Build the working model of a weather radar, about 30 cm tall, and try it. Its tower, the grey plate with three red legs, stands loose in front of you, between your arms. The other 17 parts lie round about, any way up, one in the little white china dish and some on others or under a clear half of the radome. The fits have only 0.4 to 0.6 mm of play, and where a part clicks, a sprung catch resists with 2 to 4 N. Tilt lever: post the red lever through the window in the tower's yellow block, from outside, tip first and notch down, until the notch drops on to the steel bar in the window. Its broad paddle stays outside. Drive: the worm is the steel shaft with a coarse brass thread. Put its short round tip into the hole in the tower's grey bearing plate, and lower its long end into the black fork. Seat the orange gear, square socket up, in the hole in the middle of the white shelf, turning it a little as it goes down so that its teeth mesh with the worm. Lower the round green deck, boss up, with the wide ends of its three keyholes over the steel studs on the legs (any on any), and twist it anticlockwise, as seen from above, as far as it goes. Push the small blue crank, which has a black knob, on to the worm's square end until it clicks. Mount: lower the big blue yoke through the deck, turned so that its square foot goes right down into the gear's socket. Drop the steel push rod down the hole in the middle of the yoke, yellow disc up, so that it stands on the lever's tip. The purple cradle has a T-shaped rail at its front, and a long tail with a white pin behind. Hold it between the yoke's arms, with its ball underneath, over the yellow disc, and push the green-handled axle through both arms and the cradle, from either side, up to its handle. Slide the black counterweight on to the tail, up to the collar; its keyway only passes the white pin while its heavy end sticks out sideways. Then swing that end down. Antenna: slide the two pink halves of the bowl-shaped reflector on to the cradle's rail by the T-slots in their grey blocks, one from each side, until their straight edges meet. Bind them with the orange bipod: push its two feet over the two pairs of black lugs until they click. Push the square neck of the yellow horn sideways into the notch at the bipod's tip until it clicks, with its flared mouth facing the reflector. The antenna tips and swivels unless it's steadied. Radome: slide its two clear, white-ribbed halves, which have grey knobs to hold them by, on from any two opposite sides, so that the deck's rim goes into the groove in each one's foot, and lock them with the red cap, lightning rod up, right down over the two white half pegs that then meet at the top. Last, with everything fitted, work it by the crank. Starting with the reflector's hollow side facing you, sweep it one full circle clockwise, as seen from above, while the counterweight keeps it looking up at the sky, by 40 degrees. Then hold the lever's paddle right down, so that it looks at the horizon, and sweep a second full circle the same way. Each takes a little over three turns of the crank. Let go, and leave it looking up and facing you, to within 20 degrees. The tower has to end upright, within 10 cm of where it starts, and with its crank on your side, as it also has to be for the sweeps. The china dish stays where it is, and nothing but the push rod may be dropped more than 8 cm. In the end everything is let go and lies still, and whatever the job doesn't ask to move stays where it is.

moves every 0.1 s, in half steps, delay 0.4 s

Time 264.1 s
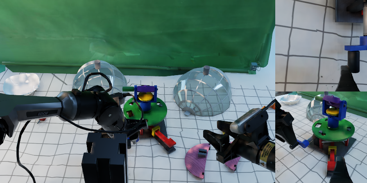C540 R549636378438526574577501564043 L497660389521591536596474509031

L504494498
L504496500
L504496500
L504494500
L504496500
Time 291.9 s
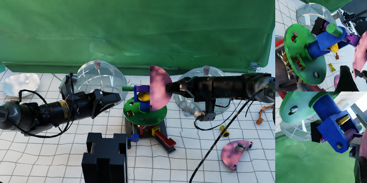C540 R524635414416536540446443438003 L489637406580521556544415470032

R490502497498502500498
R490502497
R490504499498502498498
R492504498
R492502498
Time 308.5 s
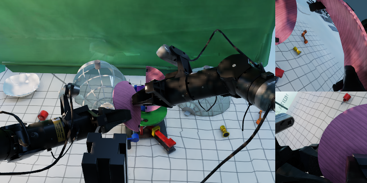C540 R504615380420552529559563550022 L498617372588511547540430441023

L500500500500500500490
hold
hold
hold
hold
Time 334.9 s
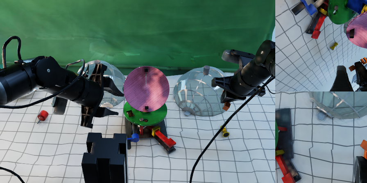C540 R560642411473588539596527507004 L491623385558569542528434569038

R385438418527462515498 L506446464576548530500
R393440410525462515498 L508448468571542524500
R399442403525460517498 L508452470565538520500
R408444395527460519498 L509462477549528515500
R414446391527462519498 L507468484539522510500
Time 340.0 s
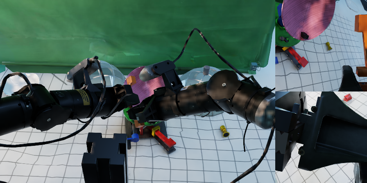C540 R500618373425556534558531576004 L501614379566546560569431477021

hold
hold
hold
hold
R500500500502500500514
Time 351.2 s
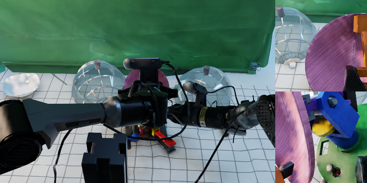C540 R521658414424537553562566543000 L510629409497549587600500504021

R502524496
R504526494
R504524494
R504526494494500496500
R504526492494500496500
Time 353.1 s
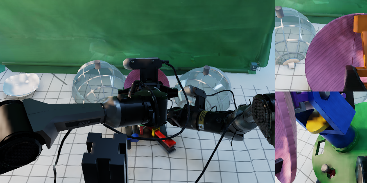C540 R520660415423533554560566546000 L510629410498549587600498503021

R506522494494502494500 L497518512
R504520494494502496500 L495520514
R506520496494502496500 L493522514
R504518494494500496500 L491524517
R504518494494500496500 L489524517
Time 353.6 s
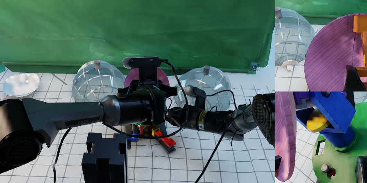C540 R520660415423533554560566546000 L510629411499548588600497503021

R504518494494502496500 L489524517
R504518494496502496500 L489526519
R504518494496500496500 L487530521
R504518494496500496500 L487530523
R504520494496500496500 L487532523
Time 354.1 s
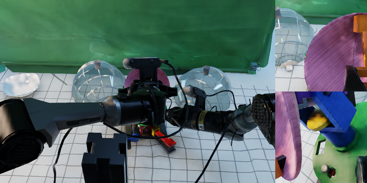C540 R520660415423533554560566545000 L510630412499548588600498502021

R504520494494500494500 L487532523
R506520494494500494500 L500500500500500500490
R506520494494500494500
R504518494496500496500 L498504502
R502518492496500496500 L498504504
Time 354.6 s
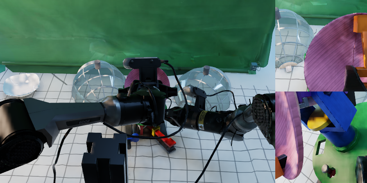C540 R520660415423533554560566545000 L510630412499548588600497502021

R502518492496500496500 L496504494
R504518494496500494500 L491504484498496502490
R504518494496500494500 L491504486
R506518494496500494500 L493504490
R504518494496500496500 L494504492
R504516494 L494504492
R504516494 L494504492
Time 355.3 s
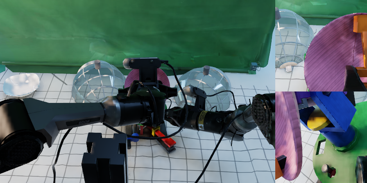C540 R520660415423533554560566545000 L510630412499548588600498502021

R504516494 L494504492
R502516494 L496504494
R502516494 L496504496
R502516494 L498502498
R504516494
R504516494
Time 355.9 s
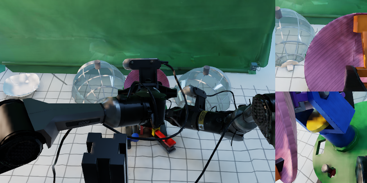C540 R520660415423533554560566545000 L510630411499548588600498503021

R511496489496500496500 L498502500500500500514
R517476487496500494500 L500502500500500500514
R521458483496500496500 L500498494500500500510
R523440485 L501494490
R518442493 L502486472
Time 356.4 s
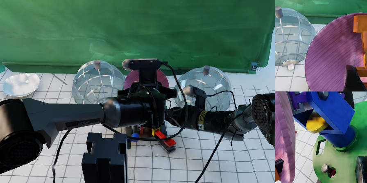C540 R520660415423533554560566545000 L510630411498548588600498503023

R508446502508502504500 L504478458
R502454506508502504500 L505472448
R502458508508500504500 L503468444
R501458510508500504500 L501474452
R501458510510500505500 L500480462
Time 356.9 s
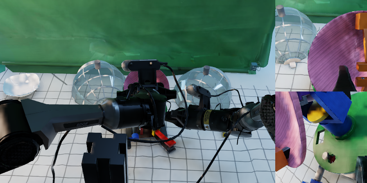C540 R524659411424540551563566541000 L509629408498548588600498504034

R501462510510500505500 L501490480
R498470508508500504500 L502496492
R498478506506500504500
R498486504
R498494502
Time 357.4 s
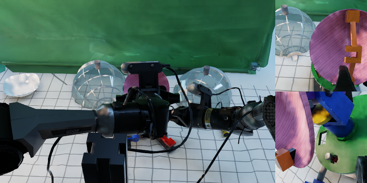C540 R524656411424540552563566541000 L510623398498548588600497504034

hold
hold
hold
hold
R512498507504504496500
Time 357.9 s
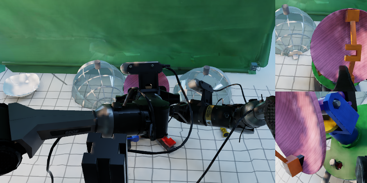C540 R524653412424537553562566543000 L509623397498548588600498504034

R525494515506510492500
R556490533513522481514
R583490548518532471509
R616494564520544457513
R636498571517552447507
R650506568509556439516
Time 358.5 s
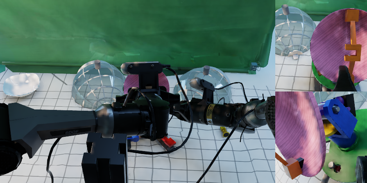C540 R527651414427537557565562544004 L509623397498548588600498504034

R660510565503558436512
R658516541489556437518
R655520520477552439513
R639538474453542446508
R623554441433536452500
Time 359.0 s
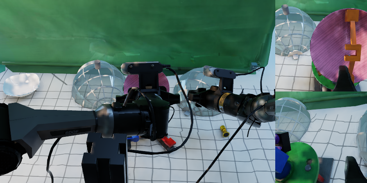C540 R552650429465546581593529523028 L510623397498548588600498504034

R573560406418516468500
R528558386411500487500
R482544385418484504500
R456528392429476514500
R453514418449476517500
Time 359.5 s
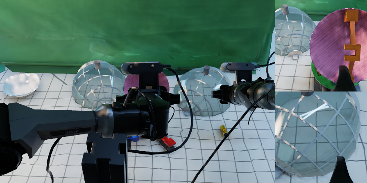C540 R580656426511573567599492493043 L510623397498548588600498504034

R459506438465480514500
R476502463480488509500
R491500478488496505500
R497500486492498502500
R499502490
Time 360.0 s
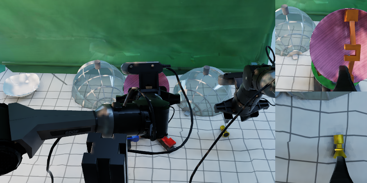C540 R574661408499595531600498509043 L510623397498548588600498503034

R499502490
R499504490
R502504492
R502502494
hold
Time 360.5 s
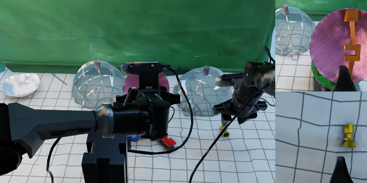C540 R572660407496596528599500511043 L510623397498548588600498503034

hold
hold
hold
R500508502
R500514504
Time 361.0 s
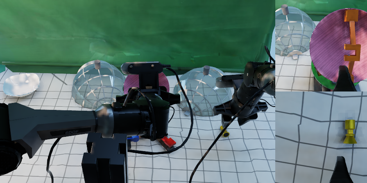C540 R573661406496597526599501511043 L510623397498548588600498503034

R498530508
R499544512
R497558514
R497566514
R495566512
R493562510
R492550508
R490542507
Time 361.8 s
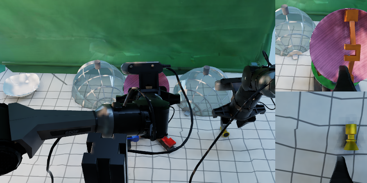C540 R573667408497597526599501511043 L510623397498548588600498503034

R490532505
R492526502
R492520498
R492516498
R494514496
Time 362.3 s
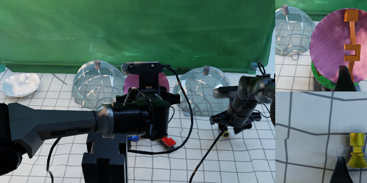C540 R573675410497597526599501510043 L510623397498548588600498503034

R494516496
R492514496
R494512498
R496506498
hold
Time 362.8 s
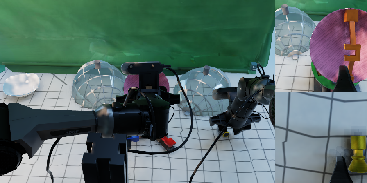C540 R573676410497596526599501510043 L510623397498548588600498503034

hold
hold
R500500500502498500471
R500500500500500500471
R500500500500500500485
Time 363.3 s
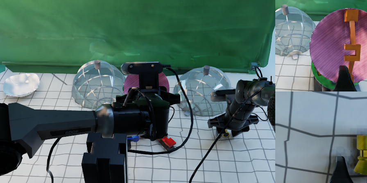C540 R572677410496597526599501511043 L510623397498548588600498503034

R500498500500500500494
R500498500500500500494
R500500500500500500494
R500500500500500500504
hold
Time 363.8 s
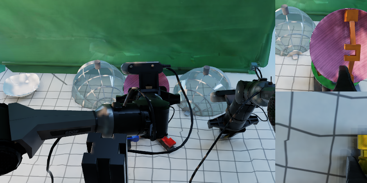C540 R572678410496597526599501512021 L510623397498548588600498503034

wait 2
R500492500 L496498502496506498500
R500484502 L494494504494512494500
R508464500 L484492505491524488500
R516444499 L476494507489534483500
R524422505508496494500 L466492492491546474500
R534412508515492489500 L461488478490554468500
R533410518527482479500 L457482450496558462500
R531414524536472470500 L456476430502560458500
R510416534548462461500 L457470408508558456500
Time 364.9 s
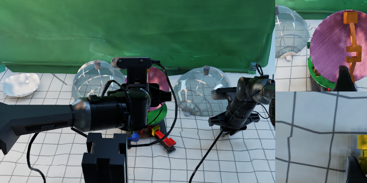C540 R573672409496597525599501512021 L505622398518552584598490486034

R486418539556452459500 L458464394511556453500
R456412538560446461500 L464464396516546455500
R440406535562442463500 L469466402516538459500
R421402522562438467500 L478472427514528469500
R408400511562436471500 L483476449511518475500
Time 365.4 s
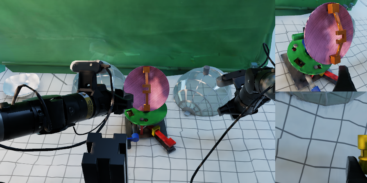C540 R577658413505589545595481525021 L495618385558541570581467452034

R394400494563434475500 L493484474505508486500
R383400478561432477500 L497490490504504492500
R374406459557432481500 L498492500
R371412443555432485500 L498494502
R372422425551432489500 L498496502
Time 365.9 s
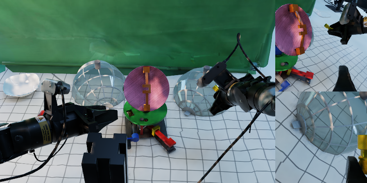C540 R560639417494559580568444547021 L489612368581519556558457431034

R375428413548432491500 L500496502
R380438396544432494500
R386446386540434496500
R392458384536438500500
R396466387532442500500
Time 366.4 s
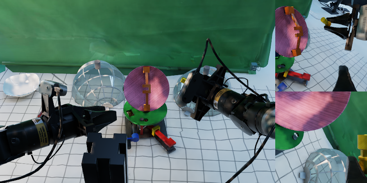C540 R535624405458531585538421548021 L489612368581517556557457430034

R407476411526454503500
R416484432520464503500
R436494461512478501500
R451502485504490502500
R474504499
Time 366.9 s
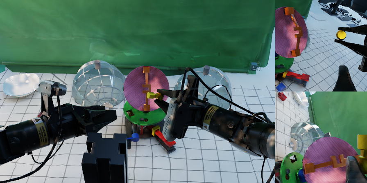C540 R512617383425515565517410540021 L489612368581517556557456431034

R488498505
R496494506
R498494506
R498494506
R498494506
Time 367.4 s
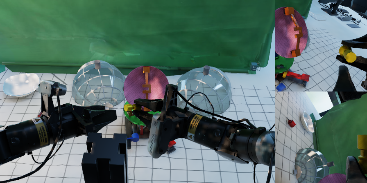C540 R503618378419512557513408538021 L489612368581517556557456431034

R498494506
R498494504
hold
hold
hold
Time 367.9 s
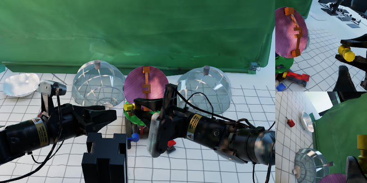C540 R503617378419511558514408537021 L489612368581517556557456431034

hold
L504500504
L510502507
L519502513
L527500521
L535502524
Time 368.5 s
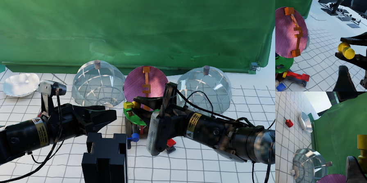C540 R502617379419511558514408537021 L489611368581517556557456431034

L540502528
L537504524
L533500518
L525498511
L518498505
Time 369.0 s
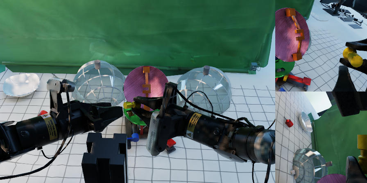C540 R502617379419511558514408537021 L493613372580518557558456432034

L512496501
L510496499
L508496498
L506496498
L506496496
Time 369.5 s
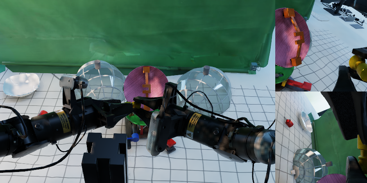C540 R502617379419511558514408537021 L498614376580518557558456432034

L506496496
L506498498
L504498498
hold
hold
hold
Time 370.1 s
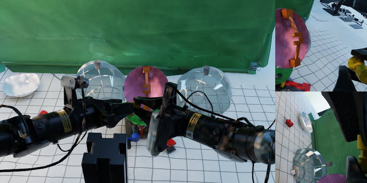C540 R502617379419511558514408537021 L498614376581517557558456431034

L500500500502500500474
L500500500502500500474
L500500500500500500486
L500500500500500500494
L500502500500500500494
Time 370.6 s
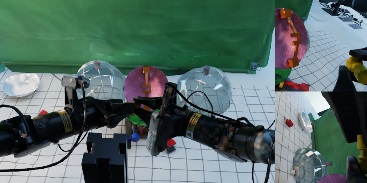C540 R502617379419511558514408537021 L499614375581517556557456431022

L500500500500500500494
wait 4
R500502500500500500514
R500502500500500500512
R500502500500500500507
hold
hold
